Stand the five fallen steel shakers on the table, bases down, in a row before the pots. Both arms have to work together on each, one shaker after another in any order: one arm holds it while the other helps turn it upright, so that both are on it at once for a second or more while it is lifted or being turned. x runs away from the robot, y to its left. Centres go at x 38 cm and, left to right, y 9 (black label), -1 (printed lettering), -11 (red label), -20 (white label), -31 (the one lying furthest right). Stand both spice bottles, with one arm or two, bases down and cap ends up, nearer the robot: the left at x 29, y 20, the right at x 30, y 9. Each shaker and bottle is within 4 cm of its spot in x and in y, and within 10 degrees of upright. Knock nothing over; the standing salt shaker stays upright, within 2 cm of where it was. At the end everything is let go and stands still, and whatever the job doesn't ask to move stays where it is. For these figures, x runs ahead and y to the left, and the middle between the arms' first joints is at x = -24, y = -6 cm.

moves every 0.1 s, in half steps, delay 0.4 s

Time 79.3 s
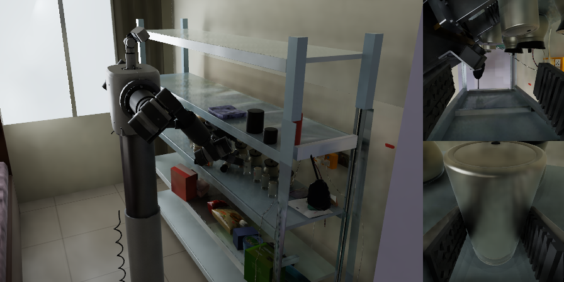C521 R544720752567546558566499425039e493658628 L533698759549532419586498551058e413673805

R489490489 L499498504
R489490489 Le497506492
R488492487 L495492507
R483488484 L493486512
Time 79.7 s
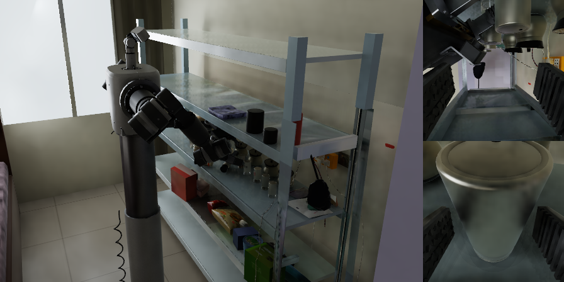C521 R543721752567546558566499425058e492659628 L532698760549532419586498551058e412672806

R481488482 L489486517
R483486483 L491486518
R483486483 L491486518
R481486484e496520477 L491486518
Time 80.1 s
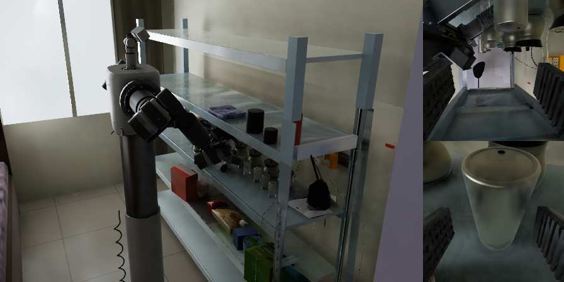C521 R540718750567546559566499425058e493661624 L532696762549531419586498551058e412673806

R489494489e495514485 L493490512
R498502495 L498498506
hold
hold
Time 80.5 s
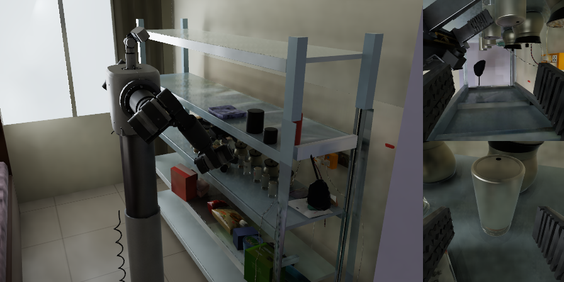C521 R536715747567546559566499425058e494664620 L530694765549531419586498551058e410672808

hold
R495492507503492499500e516496493
R479472520508474497500e556480473
R459460516507454492500e599458451
R443474486504442491500e628434433
R439502448495440496500e629418425
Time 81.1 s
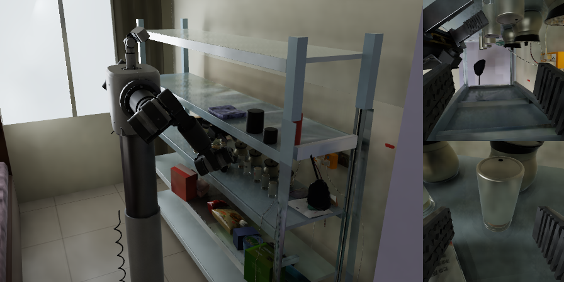C521 R535714746566546560567500426058e496665617 L529693766549531419586498551058e409672809

R454522421489452500500e609418432
R480520432491472501500e569442452
R498508467494490498500e528474479
R503500493
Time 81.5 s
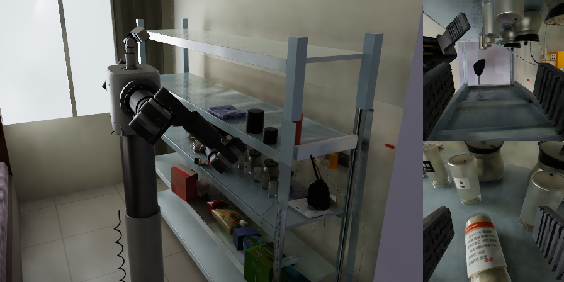C521 R522710747541542581589502454058e512657609 L529692766549531419586498551058e409672809

hold
hold
hold
hold
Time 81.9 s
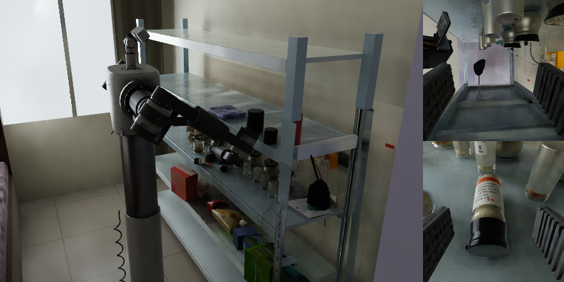C521 R519714736527547584595500469058e526647599 L529692766549531419586498551058e409672809

R501508507 L491496496491494507500
R501516513500498500500 L481492493483488515500
R500520517498496499500 L475496492483486517500
R500520517 L475498492483486515500
R501520518499498502500 L475500492481486516500
R500520517 L473500491481486516500
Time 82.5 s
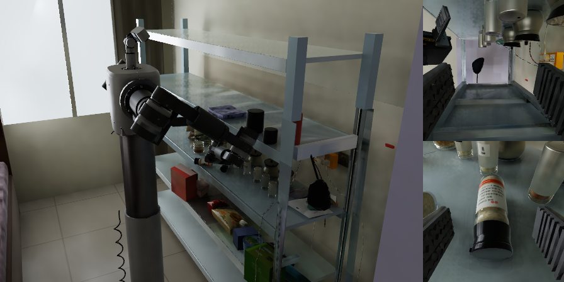C521 R518714737527547584595500470058e525647600 L528692765551530419584504554058e407673808

R502520516498498499500 L473500491483486517500
R500520517 L473502493483488517500
R502520516 L474502494481488516500
R502520516497500501500 L475504492481486516500
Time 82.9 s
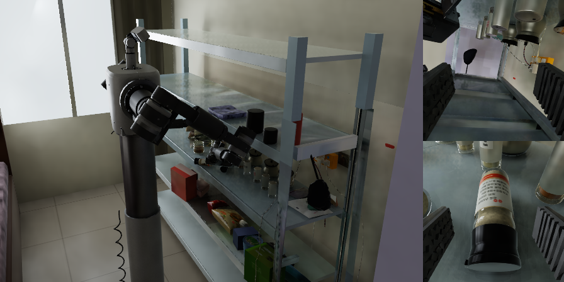C521 R519718741525547584596500472058e523647604 L524690764556525421576522561058e399676808

R502516512 L475504492483486517500
R501508509e489510506 L473506493483486517500
R500504504500500500469e492512499 L473506493483486517500
R499502502501502503469 L473508493481486516500
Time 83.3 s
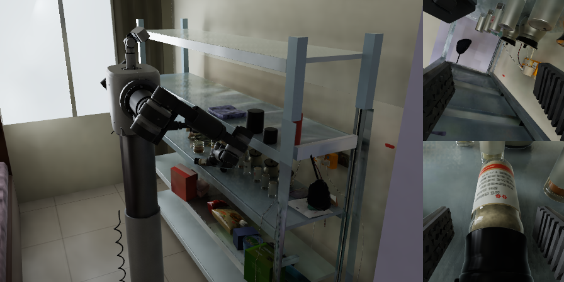C521 R519723744524549584596500473058e521648607 L519690762561521424566539564058e390679807

R500502500500502500484 L474508494481488516500
R500502500500500500488 L475510492483488517500
R498488499500502500488 L476512495483486517500
R499478497500506500488 L474514494481486516500
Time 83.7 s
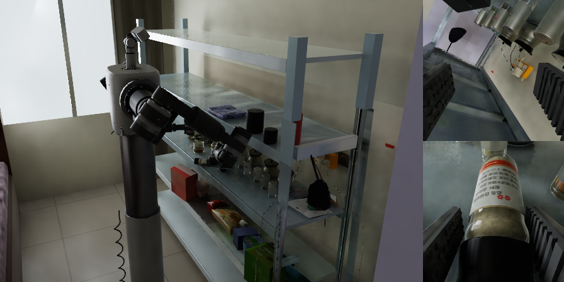C521 R519724746524549584596499473042e519649609 L514691761567519428553556564058e381681805

R494472500499506502490 L475516492481486516500
R492472499499508502490 L477516493483488517500
R492470499500510500490e497508497 L479518494483488517500
R488472497500510500490 L481520494483486517500e465508480
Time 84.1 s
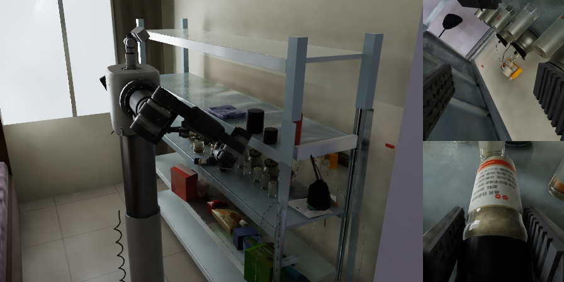C521 R519723745525549583596499471040e519650609 L510692760572517432539570559058e373682803

R487476495499510502490 L481522494481486516500
R484476496499510502490 L483520493481486516500
R484474496499510502490 L489524491481486516500
R486476497499510502490 L492524493483488515500
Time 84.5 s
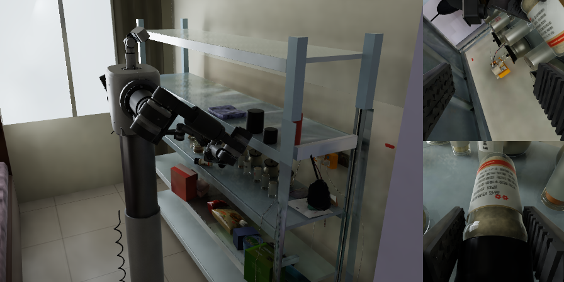C521 R517717745531550581594500465040e519649609 L506695759576517438524582552058e365683801

R492484499 L494516493490494509500
R489486500500506500490e487514499 L503508493490494509500
R491484496498508499490e485516500 L507506492487490512500
R488486497499506502490 L507504492490492509500
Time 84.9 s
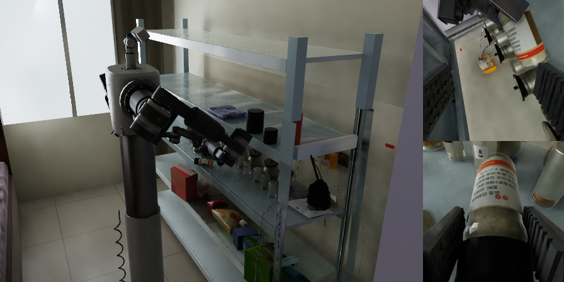C521 R516713743537551577590499457040e518650609 L503700760581518444509590542058e359684798

R488482497499508502490 L507498492487490512500
R487476495499512502490 L509490495483488515500
R484474498499514502490 L507484494483488515500
R484474498499512502490 L508484497483486515500
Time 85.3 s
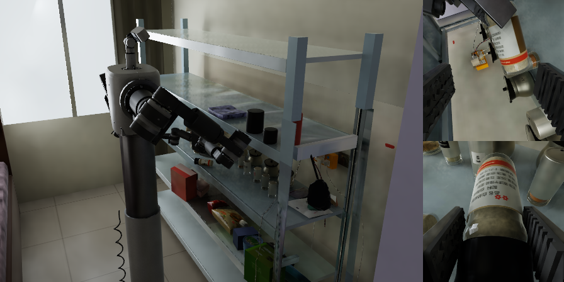C521 R515710742541552575588499452040e516652609 L504702758583520447499594534058e358684797

R483474500499512502490 L507484494483488515500
R486474497499514502490e472516517 L509484495483488515500
R489482500500508500490e479516509 L505490498491494507500
R493496501 L500496500
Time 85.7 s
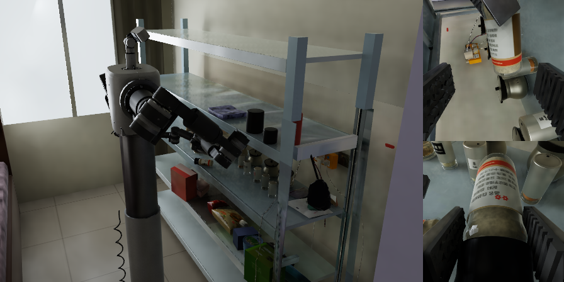C521 R513706741547553570583499445040e514653612 L506700756585522452486597520058e359684799

hold
hold
hold
L507506494
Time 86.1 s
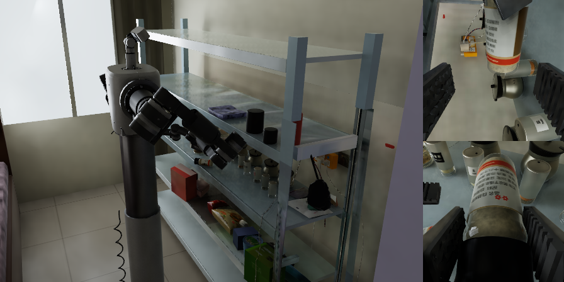C521 R511701740552554566579499439040e510655614 L507697756586524455478597509058e360682801

L513510488
L517510485
L517510483499502502500
L519510484
L520508487
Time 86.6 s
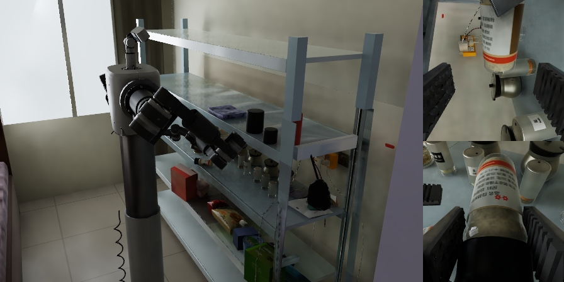C521 R511701740552554566579499439040e510655614 L508698756586525456477597510058e360682801

Re491514494 L520508487
Re490516494 L519508486500502500500
L519508484
L522508487
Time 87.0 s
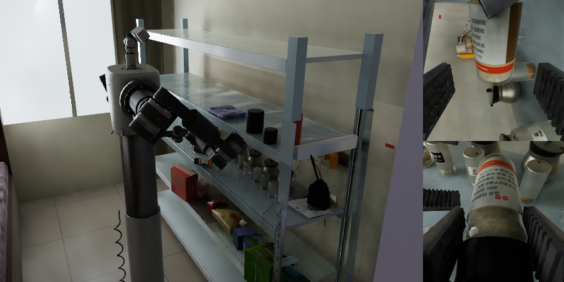C521 R511701740552554566579499439040e510655614 L511700753586525455476597510058e364684800

L522506487500500500493
L520506487500500500493
L513502490500500500473
L506500496500500500475
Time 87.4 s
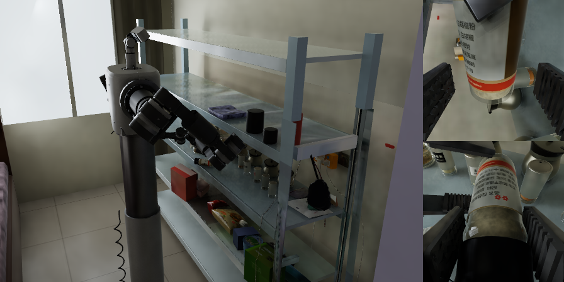C521 R510701740552554566579499439040e509657614 L515703751585526454476597510058e368685797

R499498502500500500508e491512496 L503500499500500500488
Re491512494 L500500500500500500489
R499498502 L500504500487500510489
R503492503503498499500 L502506501474498517490
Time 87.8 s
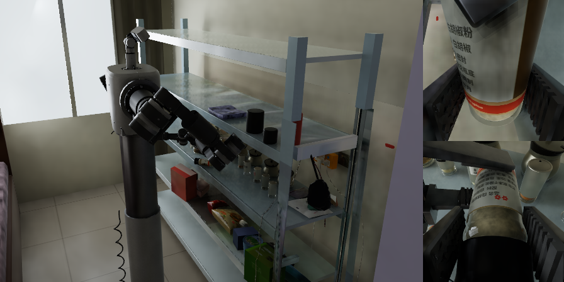C521 R510702740552554566579499438040e508657614 L518703748585526454477597511039e372686796

R505490504503496497500 L503504503470496520490
R507490505503496497500 L501506503470496520490
R507490505 L501506503469496518490
R507490503503498497500 L502504501468496520490
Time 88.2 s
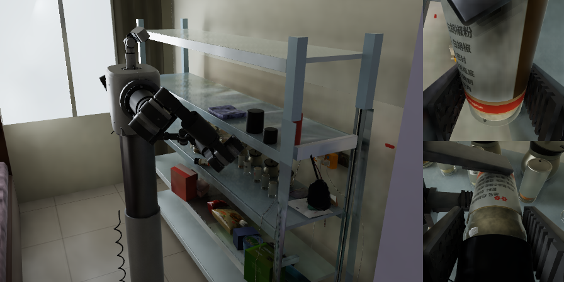C521 R510701740552554566579500438040e508658613 L518704748584527453471596504038e372686796

R507488505504498495500e495512491 L501504498468496521490
R505490504503498497500e492512493 L501502498468496520490
R503494503503498499500 L501502498468496520490
R505492504503498499500 L499502497468496520490
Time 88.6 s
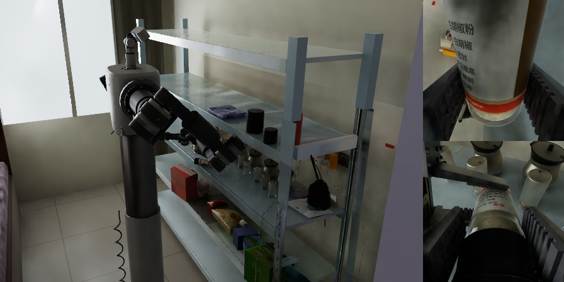C521 R512699742551551569580500440040e509658613 L518706749581528449457589482038e374686796

R505492504503498497500 L500500496468496520490
R505492504503496497500 L501498496468494521490
R505492504 L500498496468494521490
R505492504503498499500 L500496496467494519490
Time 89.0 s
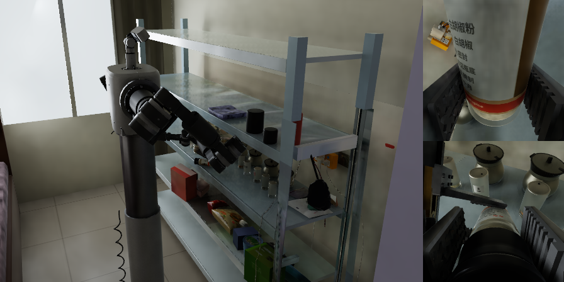C521 R513696743551548571581500442040e509658612 L517708748578528444445575462038e375687796

R504492506503498497500e494510493 L500496496466494521490
R503494503503498497500 L500494496465492523490
R501494503 L500492496466492521490
R503494503503498499500 L499492493464494520490
